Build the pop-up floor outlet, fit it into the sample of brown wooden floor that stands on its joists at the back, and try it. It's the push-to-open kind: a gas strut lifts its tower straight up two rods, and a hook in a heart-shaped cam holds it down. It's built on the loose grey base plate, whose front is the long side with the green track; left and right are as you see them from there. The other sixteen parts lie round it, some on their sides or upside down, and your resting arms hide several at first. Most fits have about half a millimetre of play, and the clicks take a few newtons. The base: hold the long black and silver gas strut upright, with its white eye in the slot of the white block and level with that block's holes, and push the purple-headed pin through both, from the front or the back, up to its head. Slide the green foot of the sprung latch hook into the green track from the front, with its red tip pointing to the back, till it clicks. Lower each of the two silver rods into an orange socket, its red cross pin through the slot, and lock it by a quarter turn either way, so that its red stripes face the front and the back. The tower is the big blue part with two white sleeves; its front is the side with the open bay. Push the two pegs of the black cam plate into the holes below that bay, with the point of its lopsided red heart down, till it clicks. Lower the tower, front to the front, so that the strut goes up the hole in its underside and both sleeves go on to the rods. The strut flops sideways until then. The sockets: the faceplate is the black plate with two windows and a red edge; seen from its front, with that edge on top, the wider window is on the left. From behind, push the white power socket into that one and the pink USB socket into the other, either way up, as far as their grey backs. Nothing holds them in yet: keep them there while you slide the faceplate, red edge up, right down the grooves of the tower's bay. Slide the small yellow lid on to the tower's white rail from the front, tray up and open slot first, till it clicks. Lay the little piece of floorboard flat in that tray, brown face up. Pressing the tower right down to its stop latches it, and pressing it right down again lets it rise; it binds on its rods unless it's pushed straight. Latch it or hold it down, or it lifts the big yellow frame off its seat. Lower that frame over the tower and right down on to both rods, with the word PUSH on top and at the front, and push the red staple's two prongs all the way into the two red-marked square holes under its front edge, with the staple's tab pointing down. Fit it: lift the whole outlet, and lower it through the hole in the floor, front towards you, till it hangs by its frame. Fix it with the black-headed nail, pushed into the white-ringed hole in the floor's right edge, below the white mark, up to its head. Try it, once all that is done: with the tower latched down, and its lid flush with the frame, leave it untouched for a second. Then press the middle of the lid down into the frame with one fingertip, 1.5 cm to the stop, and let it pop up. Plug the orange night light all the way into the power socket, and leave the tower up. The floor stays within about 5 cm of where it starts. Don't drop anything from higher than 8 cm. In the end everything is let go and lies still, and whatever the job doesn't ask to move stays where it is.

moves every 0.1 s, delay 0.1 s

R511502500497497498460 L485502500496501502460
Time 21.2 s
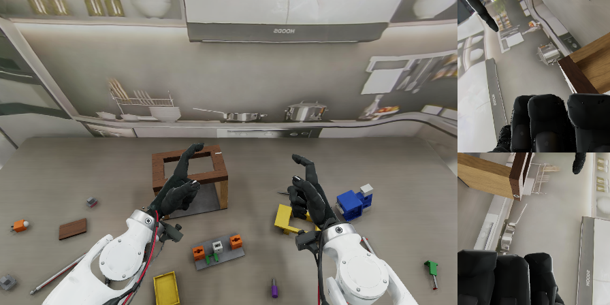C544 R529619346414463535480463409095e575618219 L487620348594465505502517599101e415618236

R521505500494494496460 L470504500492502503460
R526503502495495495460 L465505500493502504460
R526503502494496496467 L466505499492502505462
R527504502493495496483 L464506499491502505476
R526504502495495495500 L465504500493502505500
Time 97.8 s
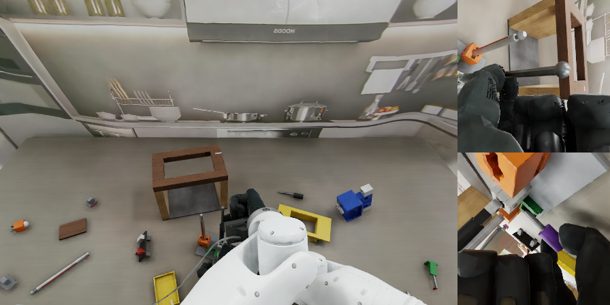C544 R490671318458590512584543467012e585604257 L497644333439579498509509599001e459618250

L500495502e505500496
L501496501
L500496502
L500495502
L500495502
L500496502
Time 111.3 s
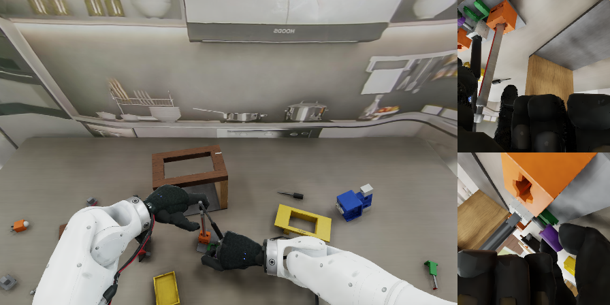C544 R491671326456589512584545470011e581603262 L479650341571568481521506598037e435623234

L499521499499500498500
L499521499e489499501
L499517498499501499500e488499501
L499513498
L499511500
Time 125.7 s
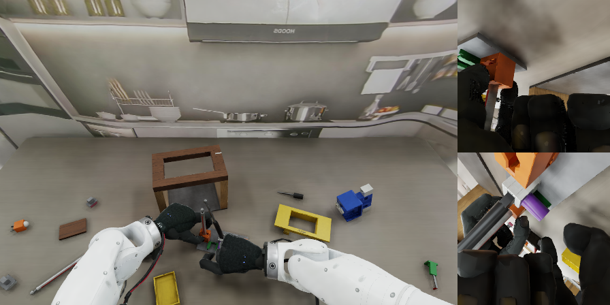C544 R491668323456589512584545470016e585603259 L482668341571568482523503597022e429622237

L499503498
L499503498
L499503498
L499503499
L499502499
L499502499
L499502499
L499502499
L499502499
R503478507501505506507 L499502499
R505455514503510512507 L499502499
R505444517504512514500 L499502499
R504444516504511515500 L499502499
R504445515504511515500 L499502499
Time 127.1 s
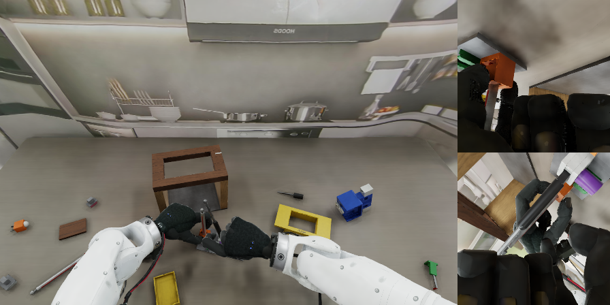C544 R493648330443579524568561460022e590601255 L482668341571568482523503597022e429622237

R505445516503512514500 L499502499
R509447516503512514500 L499502499
R513449517503512514500 L499502499
R519456519502513514500 L499502499
R523458520502513514500 L499502499
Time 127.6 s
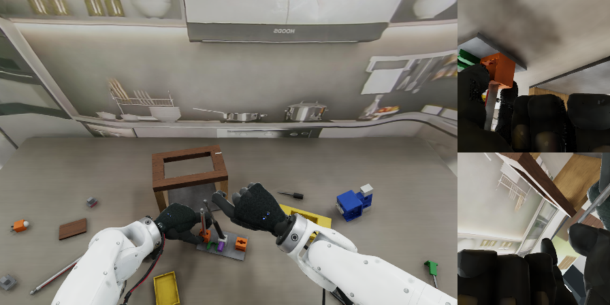C544 R499622339432561542539578451022e595600249 L482668341571568482523503597022e429622237

R527461520501513513500 L499502499
R527461520501514513500 L499502499
R528462520501514514500 L499502499
R528464519501513514500 L500502499
R529473516501512512500 L500502499
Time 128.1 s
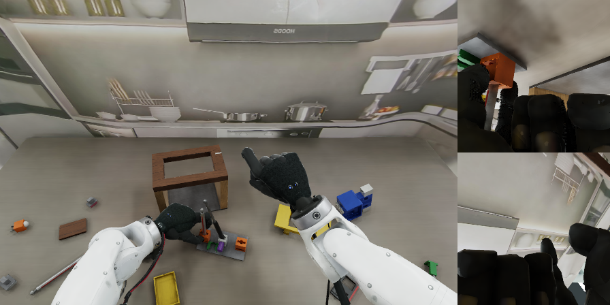C544 R514602350432543560505584446022e597601245 L482668341571568482523503597022e429622237

R529480512500511511500 L499502499
R525486508499509509500 L499502499
R526488508500509508500 L500502499
R531489509499510509500 L499502499
R529490508499509508500 L499502499
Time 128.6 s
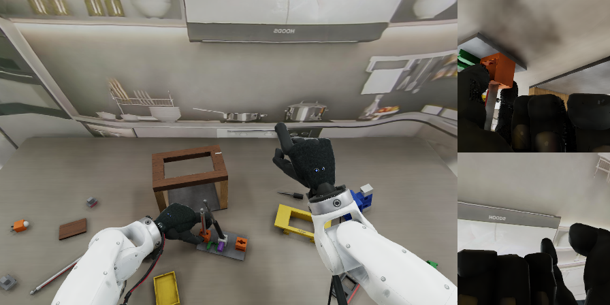C544 R529595356438532572480582446022e596602242 L482668341571568482523503597022e429622237

R528490507500509508500 L500502499
R531489508500510509500e495507493 L500502499
R529490508499509509500 L499502499
R531493507499510509500 L499502499
R533495506499511510500 L499502499
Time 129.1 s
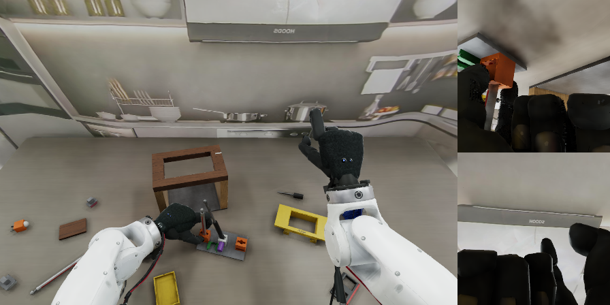C544 R546590360448524582456575451022e595604238 L482668341571568482523503597022e429622237

R529496504499509509500 L500502499
R529500501499509508500 L500502499
R533505499498510509500 L499502499
R532507499498509508500 L499502499
R532507499498509508500 L500502499
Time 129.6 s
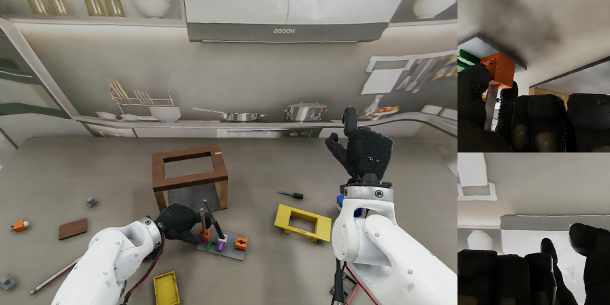C544 R561591361458520589439566456022e594606235 L482668341571568482523503597022e429622237

R534508498498510509500 L500502499
R533508498498510508500 L499502499
R534508498498510508500 L499502499
R535509498498510509500 L499502499
R533509498498510509500 L499502499
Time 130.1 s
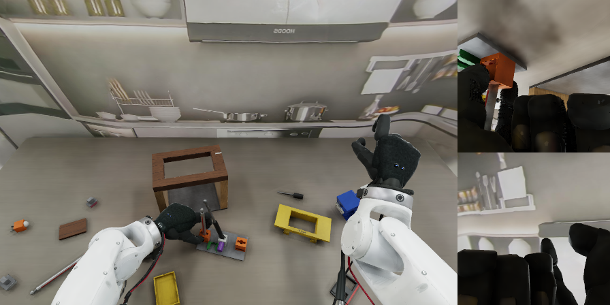C544 R578595360471518594423554466022e591609232 L482668341571568482523503597022e429622237

R532512495498510508500 L500502499
R531516492497510508500 L499502499
R530519491497510508500 L499502499
R528520489498510508500e483511490 L500502499
R527522487497510508500e482512489 L499502499
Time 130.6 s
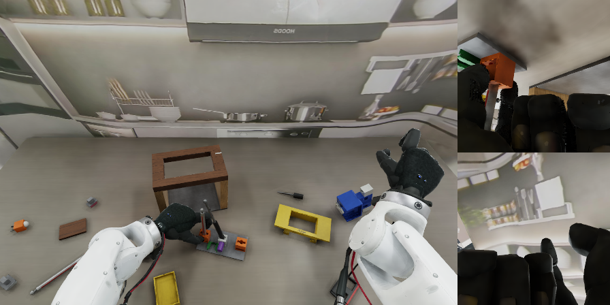C544 R593603356485519597411541479022e587612228 L482668341571568482523503597022e429622237

R527524486497510509500 L499502499
R519515491498506506500 L500502499
R519515491498506505500 L500502499
R523519488498508506500 L499502499
R526523486497510508500 L499502499
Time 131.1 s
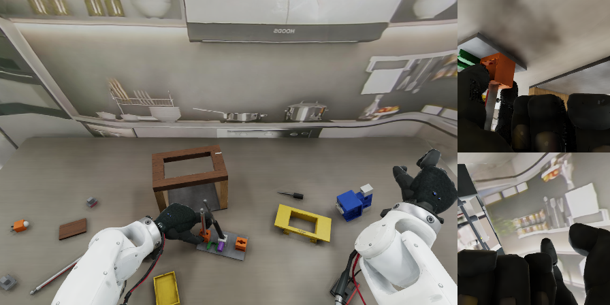C544 R605612351496522598405528490022e581615225 L482668341571568482523503597022e429622237

R518516491498507505500 L500502499
R517515491498506505500e485507497 L500502499
R521521487497508507500e482508497 L499502499
R525525484497510509500 L499502499
R517517490498507505500 L500502499
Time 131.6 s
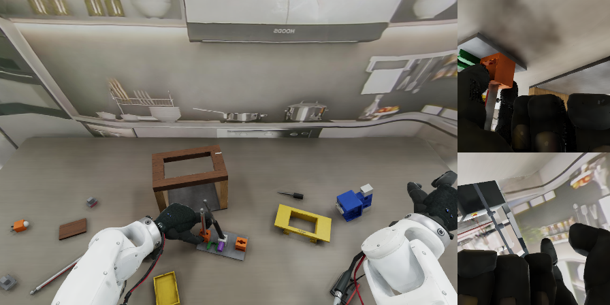C544 R615622345507527596401516503022e575618223 L482668341571568482523503597022e429622237

R512519488498506505500 L500502499
R511525484498508506500 L499502499
R512530481497509507500 L499502499
R508521487498506505500 L499502499
R508521486498506505500e481505499 L500502499
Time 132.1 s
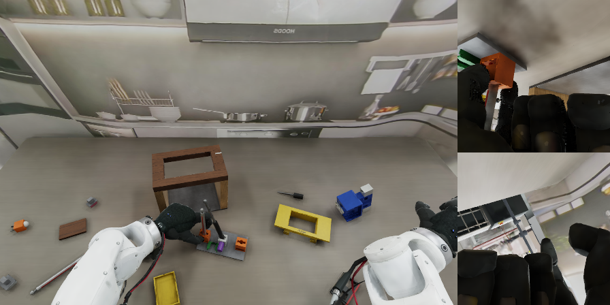C544 R621633338516531594401507514022e568620222 L482668341571568482523503597022e429622237

R509526483497508506500e477506500 L500502499
R510532480497509508500 L499502499
R507521486498506505500 L499502499
R506521486498506504500 L500502499
R508526483498508506500 L500502499
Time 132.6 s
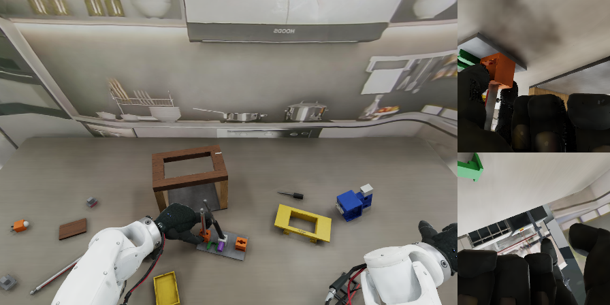C544 R624645330523537590403499526022e561622222 L482668341571568482523503597022e429622237

R509530481497509507500 L499502499
R507520487498506504500 L499502499
R505517490498505504500e486502505 L500502499
R505516490499505504500e485502506 L500502499
R504515490499505504500 L499502499
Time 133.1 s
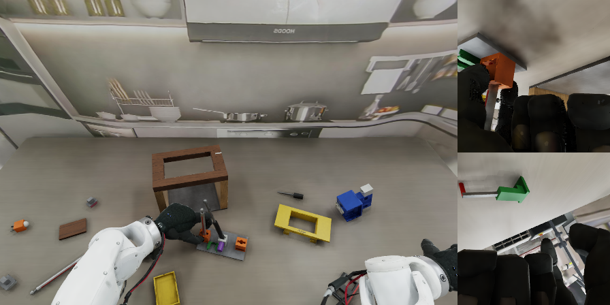C544 R628656323530543585407491537022e556623223 L482668341571568482523503597022e429622237

R503508494499503502500 L499502499
R502507496500502502500 L500502499
R502508495500502502500 L500502499
R502508495499502502500 L499502499
R501507496e490500505 L499502499
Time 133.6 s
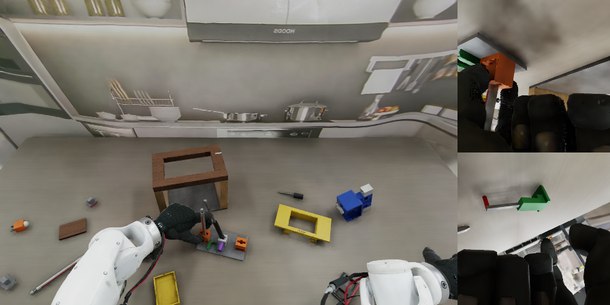C544 R629660320532545584409488541022e553623225 L482668341571568482523503597022e429622237

R501507496500502501500e489500505 L500502499
R501508495500503503500 L500502499
R502506496499502502500 L499502499
R501504498 L499502499
R500503499 L500502499
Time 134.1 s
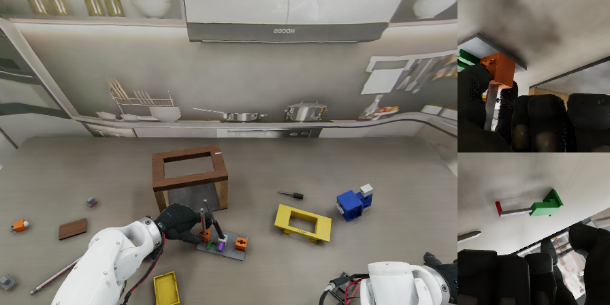C544 R630662319533546582411487543022e551623226 L482668341571568482523503597022e429622237

Re495500503 L500502499
Re495500503 L499502499
L499502499
L500502499
L500502499
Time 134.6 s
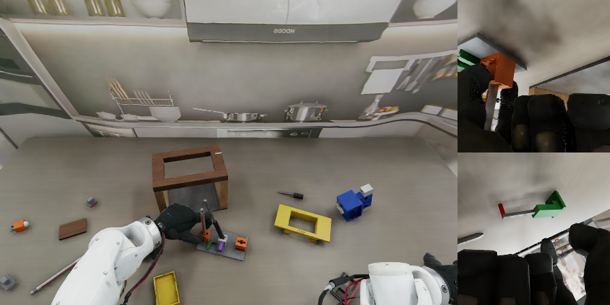C544 R630663318533547582411487543022e550623226 L482668341571568482523503597022e429622237

L499502499
L499502499
L500502499
L500502499
L499502499
L499502499
L499502499
R501507500496501501500 L500502499
R501512499493502503500 L500502499
R501508500495501502500 L499502499
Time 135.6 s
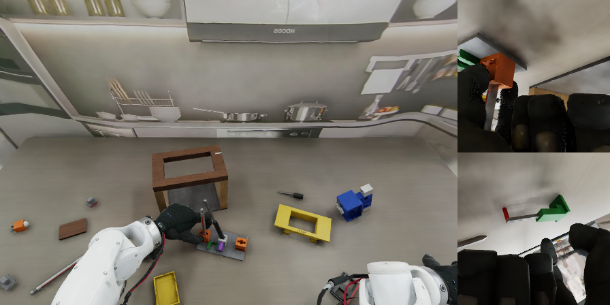C544 R630666318533552579412487546022e550623228 L482668341571568482523503597022e429622237

R501505502497500501500 L499502499
R500507502 L500502499
R500507502498500500500e493499510 L500502499
R501507502497500500500e492499510 L499502499
R501508501 L499502499
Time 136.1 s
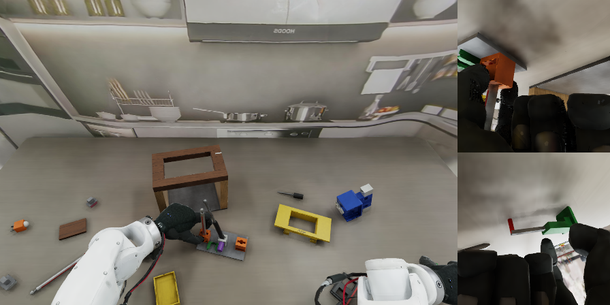C544 R630669319532556577412488546022e550623231 L482668341571568482523503597022e429622237

R501507501 L500502499
R500506501 L500502499
R500503500 L499502499
L499502499
L500502499
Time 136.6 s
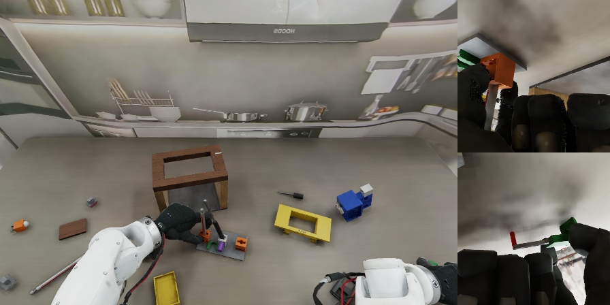C544 R630671319533556576412488546022e549622233 L482668341571568482523503597022e429622237

L500502499
L499502499
L499502499
L500502499
L500502499
L499502499
L499502499
L500502499
L500502499
L499502499
R500500500500500500483 L499502499
R500500500500500500483 L500502499
L500502499
L499502499
L499502499
L500502499
L500502499
L499502499
L499502499
L500502499
L500502499
L499502499
L499502499
L500502499
L500502499
L499502499
L499502499
L500502499
R500488500 L500502499
R500475500 L499502499
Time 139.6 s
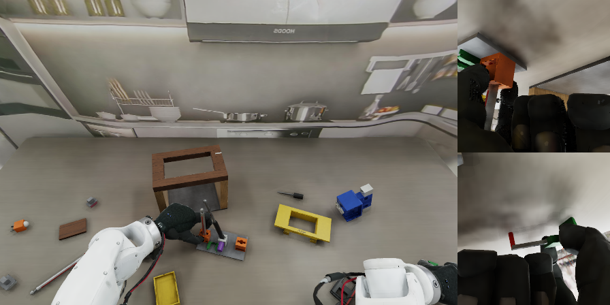C544 R630670318533557576413488547012e550623230 L482668341571568482523503597022e429622237

R495469503503493495490 L499502499
R490470503504486490490 L500502499
R486478499503483489490e498500466 L500502499
R486481499503483489490e498499468 L499502499
R486484497503484491490 L499502499
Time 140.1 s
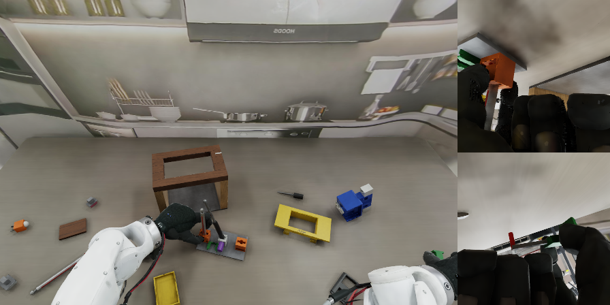C544 R626656320522547585403499526012e551622219 L482668341571568482523503597022e429622237

R486482498503484490490 L500502499
R484483499503484489490 L500502499
R482485499502484489490 L499502499
R478487499502484489490 L499502499
R475489500502484488490 L500502499
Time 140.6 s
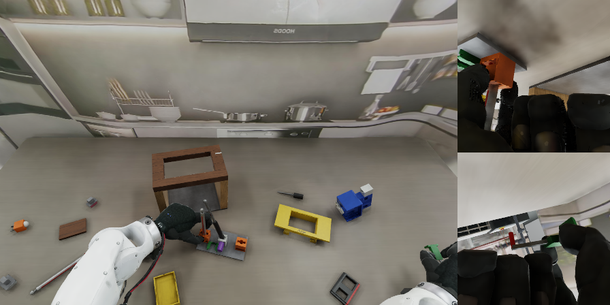C544 R618647320505539592402517498012e555620205 L482668341571568482523503597022e429622237

R470493501501484488490 L500502499
R468494501501484488490 L499502499
R466495500501484488490 L499502499
R466495500500484488490 L500502499
R465496501500484488490 L500502499
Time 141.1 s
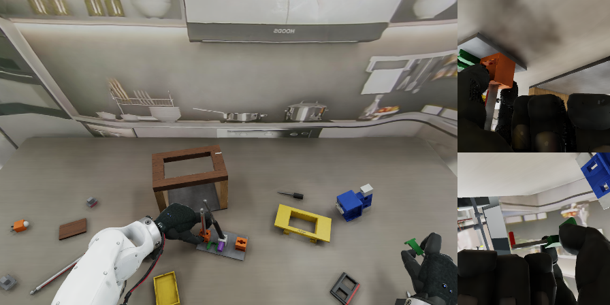C544 R602643320487538592412539472012e561616197 L482668341571568482523503597022e429622237

R465495501501485488490 L499502499
R464497501500486488490 L499502499
R463499501499486488490 L500502499
R474499500500491493490 L500502499
R475499500500492493490 L499502499
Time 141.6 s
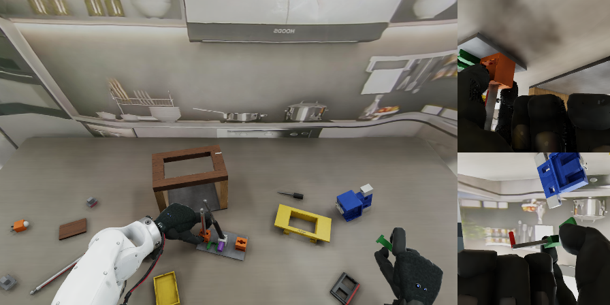C544 R586641321475541587431555454012e566613193 L482668341571568482523503597022e429622237

R471499501499490491490 L499502499
R472500501499491492490 L500502499
R484500500500495496490 L500502499
R486500500500496496490 L499502499
R485500501500495495490 L499502499
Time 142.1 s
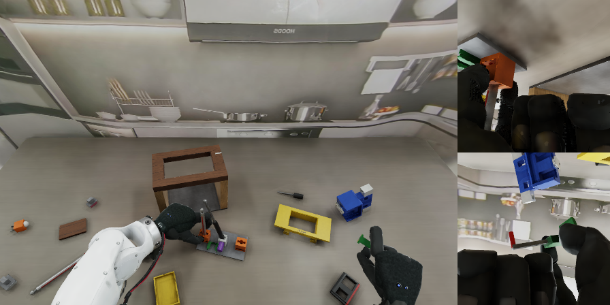C544 R575641321470546584445563445012e569612193 L482668341571568482523503597022e429622237

R485499501500495496490 L500502499
R488499500500496497490 L500502499
R490499500500497497490 L499502499
R491500500500497497490 L499502499
R491500500500497498490 L500502499
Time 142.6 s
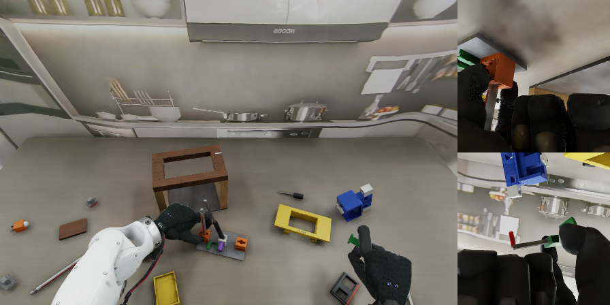C544 R570640321468547582451566443012e571612193 L482668341571568482523503597022e429622237

R491500500500498498490 L500502499
R491500501500498498490 L499502499
R494500501e507498501 L499502499
R497500500e507498501 L500502499
R498499500 L500502499
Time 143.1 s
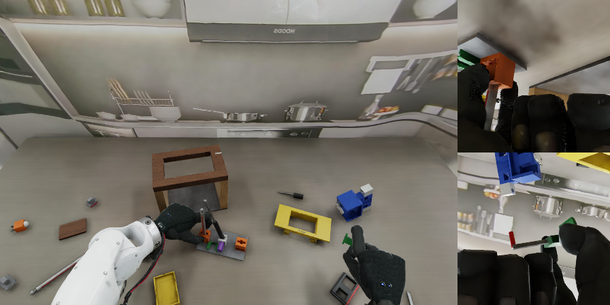C544 R568640321467548581454567441012e573611193 L482668341571568482523503597021e429622237

L499502499
L499502499
L500502499
L500502499
L499502499
L499502499
L500502499
L500502499
L499502499
L500502499
R485500501500495494490 L500502499
R470500501499490489490 L499502499
R473499501499492492490 L500502499
R473500501500492492490 L500502499
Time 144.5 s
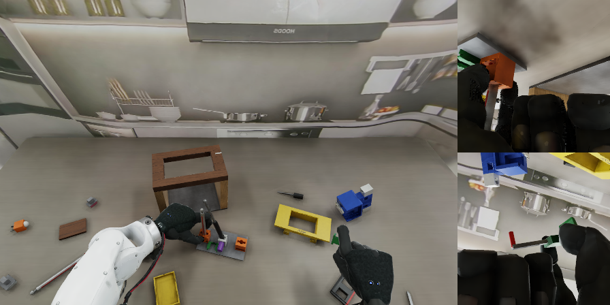C544 R559640321465553577468571437012e575611194 L482668341571568482523503597021e429622237

R467501501500491489490 L499502499
R473501501500493491490 L499502499
R473500502499493491490 L500502499
R468502502499491488490 L500502499
R472500501500492491490 L499502499
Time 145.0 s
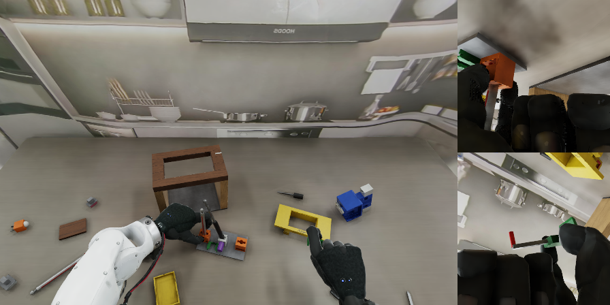C544 R544641322465561571492574433012e578611197 L482668341571568482523503597021e429622237

R473501501500493491490 L499502499
R468502502499492488490 L500502499
R472500502499493491490 L500502499
R472500502500492491490 L499502499
R467503501500491488490 L499502499
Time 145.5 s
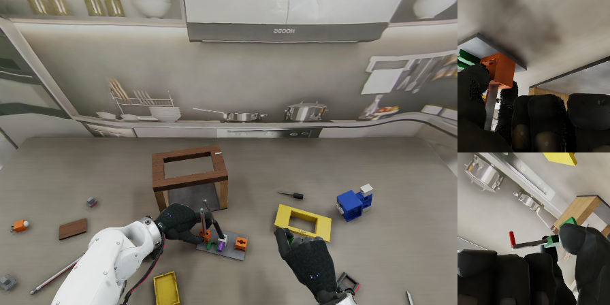C544 R530643322468568566515572433012e581611202 L482668341571568482523503597021e429622237

R474501501500493491490 L500502499
R474502501499493490490e506501514 L500502499
R469505502499492485490 L500502499
R476501501500494491490 L499502499
R477502501500494491490 L499502499
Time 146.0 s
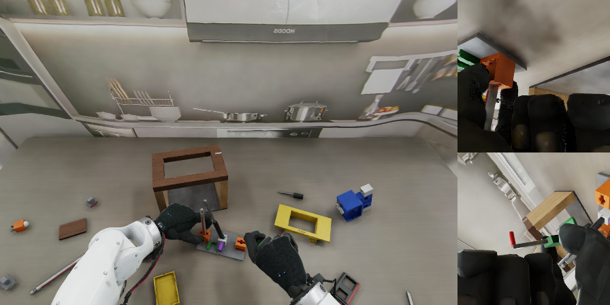C544 R516644323474575562538566435012e582613209 L482668341571568482523503597021e429622237

R471508502500492485490 L500502499
R465506502500490484490 L500502499
R465506502500490485490 L499502499
R468507502500491484490 L499502499
R470511502500491483490 L500502499
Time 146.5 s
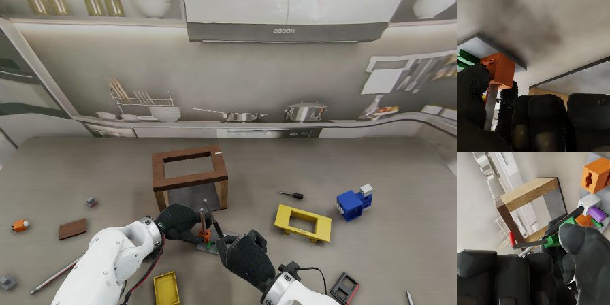C544 R501650323489581558566550443012e581615218 L482668341571568482523503597021e429622237

R474514502500491484490 L500502499
R479516502500492484490 L500502499
R482519502501492483490 L499502499
R483520502501491483490 L499502499
R485519501500492484490 L500502499
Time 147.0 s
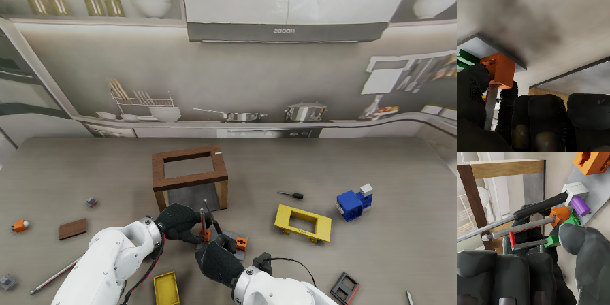C544 R490659323506581558586526456012e577617228 L482668341571568482523503597021e429622237

R487516502500494486490 L500502499
R489512501500495489490 L499502499
R493510502500497494490 L499502499
R496509503501498497490 L500502499
R498509503500499497490e499499509 L500502499
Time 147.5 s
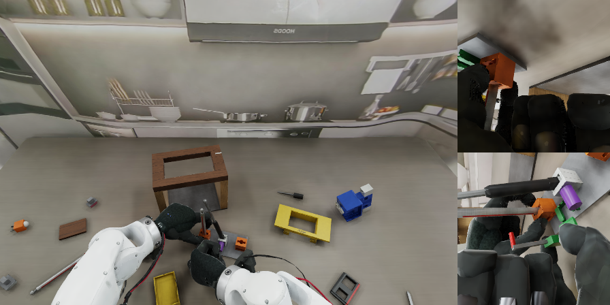C544 R486666324515579559592511463012e573618235 L482668341571568482523503597021e429622237

R498508503500499498490 L500502499
R498507503500499498490 L500502499
R499508502500499497490 L499502499
R498506502 L499502499
R498504501 L500502499
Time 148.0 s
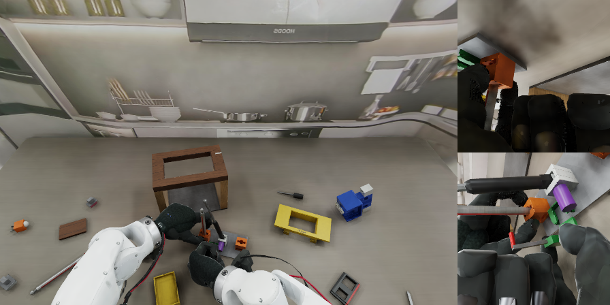C544 R486669325517579559593507464012e572618238 L482668341571568482523503597021e429622237

R498501501 L500502499
L500502499
L499502499
L500502499
L500502499
L500502499
L500502499
L499502499
L500502499
L500502499
L500502499
L500502499
L499502499
R500500501502500500490 L499502499
R500501503504500501490 L500502499
R500502501 L500502499
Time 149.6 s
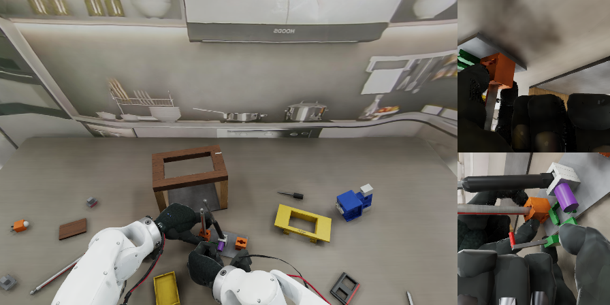C544 R485669326516577562593509464012e572618238 L482668341571568482523503597021e429622237

R501501500 L500502499
L499502499
L499502499
L500502499
L500502499
L500502499
L499502499
L499502499
L500502499
L500502499
L500502499
L500502499
R500501501500499500490 L500502499
R501502502500497500490 L500502499
R502502504 L499502499
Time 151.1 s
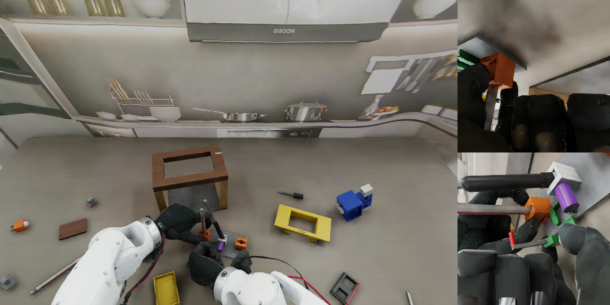C544 R485670326515577562594509466012e572618239 L482668341571568482523503597021e429622237

R503502505 L499502499
R501501505501500500490 L500502499
R501501505 L500502499
R501501505 L500502499
R501501505 L500502499
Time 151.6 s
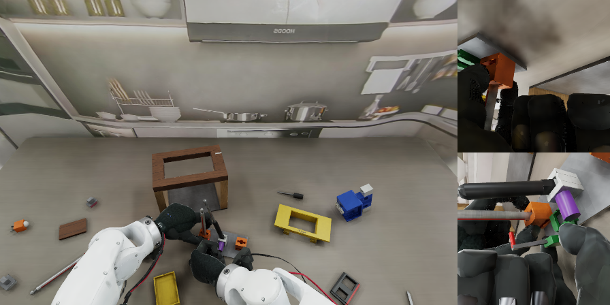C544 R486670328514576563594510467012e572617240 L482668341571568482523503597021e429622237

R501501503 L500502499
R501501502 L500502499
L500502499
L500502499
L500502499
L500502499
L500502499
L500502499
R501501500501500499504 L500502499
L500502499
L500502499
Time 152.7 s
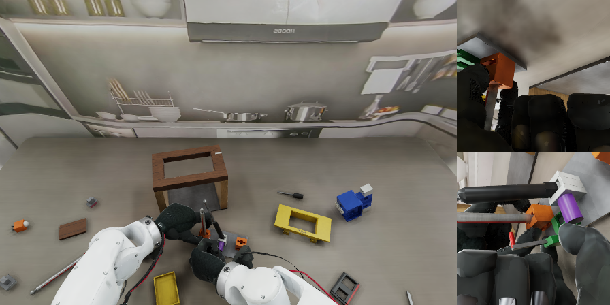C544 R486670329515576564594510467011e572617240 L482668341571568482523503597021e429622237

L500502499
L500502499
R501500500500500500514 L500502499
R501500500500500500511 L500502499
L500502499
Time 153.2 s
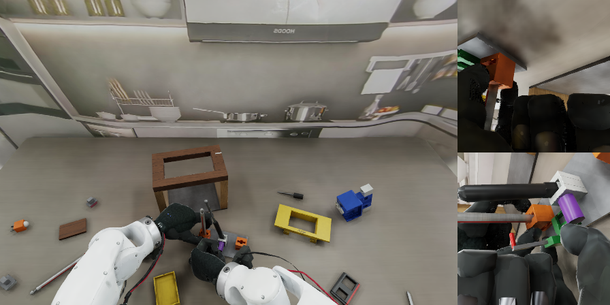C544 R486670329514575564594510467018e572617240 L482668341571568482523503597021e429622237

L500502499
L500502499
L500502499
L500502499
L500502499
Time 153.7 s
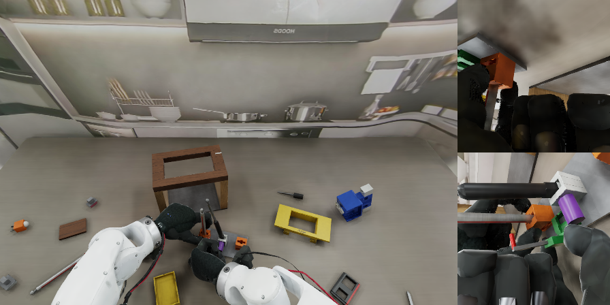C544 R486670329515575564594509467018e572617240 L482668341571568482523503597021e429622237

L500502499
L500502499
L500502499
L500502499
L500502499
L500502499
L500502499
L500502499
L500502499
L500502499
L500502499
R499499496 L500502499
R498498493 L500502499
R495497492 L500502499
R493496492 L500502499
R493497491 L500502499
R493497490 L500502499
